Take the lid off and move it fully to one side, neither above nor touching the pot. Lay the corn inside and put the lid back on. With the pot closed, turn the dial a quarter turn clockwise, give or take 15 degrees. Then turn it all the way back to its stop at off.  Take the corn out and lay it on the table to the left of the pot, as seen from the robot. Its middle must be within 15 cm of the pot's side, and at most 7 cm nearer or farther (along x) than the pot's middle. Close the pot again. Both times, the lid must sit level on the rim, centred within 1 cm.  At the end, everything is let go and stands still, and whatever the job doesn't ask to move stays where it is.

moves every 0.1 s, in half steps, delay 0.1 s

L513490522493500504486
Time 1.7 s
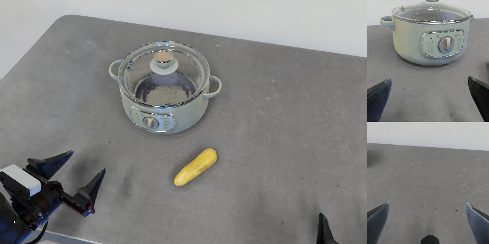C556 R573625282506526596600502494087 L447625310549524584587495451088

L526478543486500509486
L532454560490498511492
L534448566492498510500
L533456564488498509500
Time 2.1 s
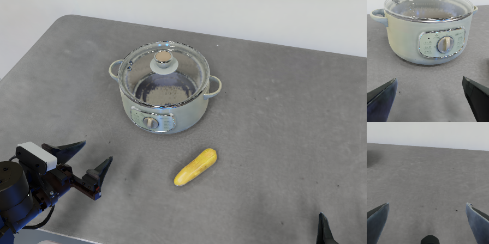C556 R573625282506526596600502494087 L453622317548537579586496450075

L522472542493498506500
L522476540489498507500
L528474551484498510500
L534466560482498510500
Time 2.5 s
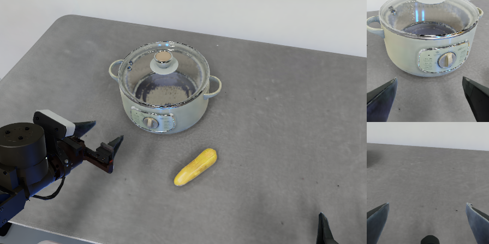C556 R573625282506526596600502494087 L458617327546546576587497450075

L521482538487498507500
L521486536486498509500
L527480547482498510500
L534472558480498513500
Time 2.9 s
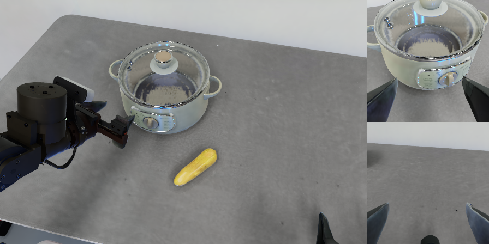C556 R573625282506526596600502494087 L464612336542555572587497451075

L519486537486498509500
L518488535484498510500
L527482545480500511500
L534474556480500511500
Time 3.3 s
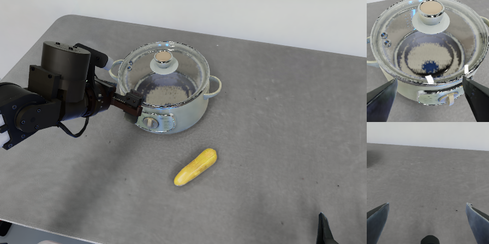C556 R573625282506526596600502494087 L469607345538565566587498451075

L520490532484500510500
L518492533484498510500
L521488538482498510500
L524486540484498510500
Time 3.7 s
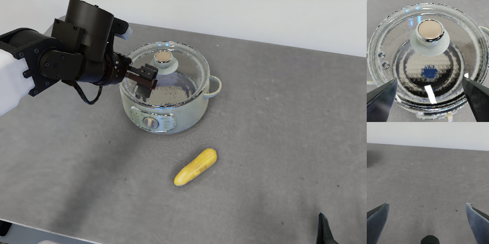C556 R573625282506526596600502494087 L475602354535573559587498451075

L517494529484498510500
L513498522487500507500
L508500519489500507500
L508500517491500506500
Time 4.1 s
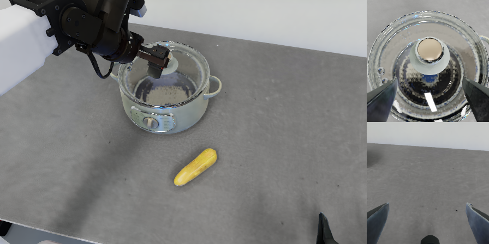C556 R573625282506526596600502494087 L479599360531578554587499451075

L507502513493498506500
L507502511493498504500
L507502513493500504500
L505502513493500504500
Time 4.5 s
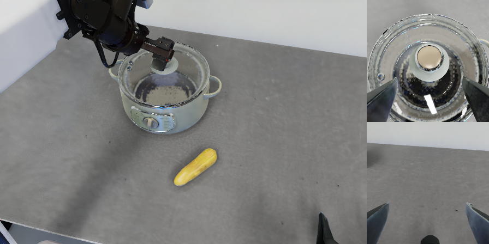C556 R573625282506526596600502494087 L480598362529581552587499452075

L505504511493500504500
L502506508495500503500
L499508504
L499508502
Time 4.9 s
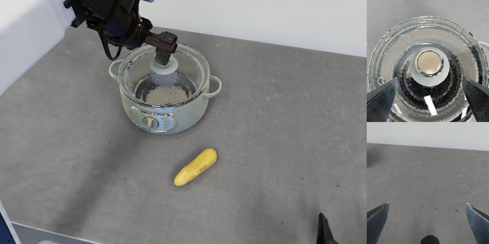C556 R573625282506526596600502494087 L481597364528582550587499452075

L500508502
L500508502
L499506502
L499504502
